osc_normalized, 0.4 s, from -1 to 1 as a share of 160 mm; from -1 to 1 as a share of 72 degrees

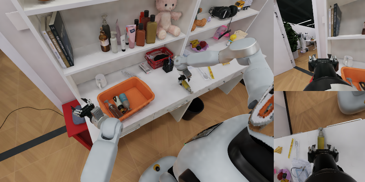R 478 -517 42, -10 -39 -91, 22 89 -40, 67. L 614 322 266, 93 33 -18, 33 -94 -7, 68. Camera 86 246 895, 51 -33 -79, -55 -84 0

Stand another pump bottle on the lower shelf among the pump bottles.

[-0.012, -0.047, -0.113, 0.002, -0.001, -0.001, -0.26, 0.000, 0.000, 0.000, 0.000, 0.000, 0.000, -0.35]
